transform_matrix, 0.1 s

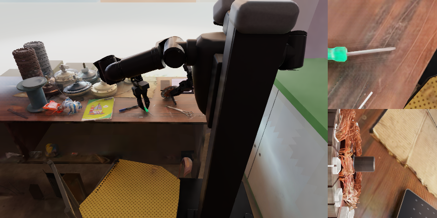R 425 233 44, 29 66 -69, 62 -68 -39, 15. L 301 398 17, -10 -23 -97, -55 83 -14, 14. Camera -826 238 800, 82 3 -57, 4 -100 0
right matrix: 0.730 0.619 0.288 0.425 0.318 -0.682 0.659 0.233 0.605 -0.390 -0.695 0.044; gripper: 0.015
left matrix: -0.832 -0.545 -0.098 0.301 -0.514 0.826 -0.229 0.398 0.206 -0.140 -0.968 0.017; gripper: 0.014

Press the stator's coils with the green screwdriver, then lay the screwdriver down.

right matrix: 0.724 0.620 0.301 0.431 0.305 -0.681 0.666 0.236 0.618 -0.390 -0.682 0.044; gripper: 0.000
left matrix: -0.833 -0.545 -0.097 0.301 -0.514 0.826 -0.231 0.398 0.206 -0.142 -0.968 0.017; gripper: 0.000
